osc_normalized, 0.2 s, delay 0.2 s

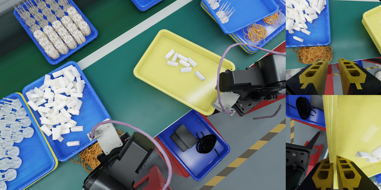R 98 -261 71, 17 8 -98, 90 39 18, 4. L 158 144 158, 44 -15 -88, -7 -99 14, 25. Camera 124 85 744, 18 -14 -97, -58 -81 1

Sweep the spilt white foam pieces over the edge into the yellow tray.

[0.065, -0.039, -0.068, 0.002, -0.002, -0.134, 1.00, 0.000, 0.000, 0.000, 0.000, 0.000, 0.000, 0.48]
